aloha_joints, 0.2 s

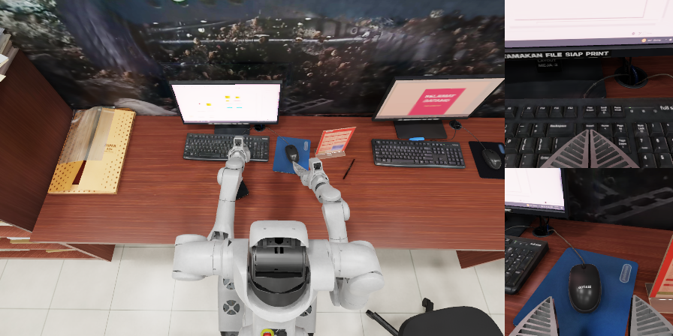R joints -69 -6 -4 -143 -1 -68 9, 521 -160 111, 80 18 -57, 22 -98 0, 78. L joints 46 -6 8 -110 1 64 8, 651 134 56, 77 -4 -64, -5 -100 0, 0. Camera -140 40 1302, 47 3 -88, 2 -100 -2
[0.798, -0.105, 0.148, -1.914, 0.009, 1.120, 0.132, 0.00, -1.209, -0.106, -0.064, -2.492, -0.014, -1.179, 0.162, 0.65]

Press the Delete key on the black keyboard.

[0.780, -0.105, 0.144, -1.877, 0.006, 1.101, 0.130, 0.00, -1.209, -0.106, -0.064, -2.492, -0.014, -1.179, 0.162, 0.67]
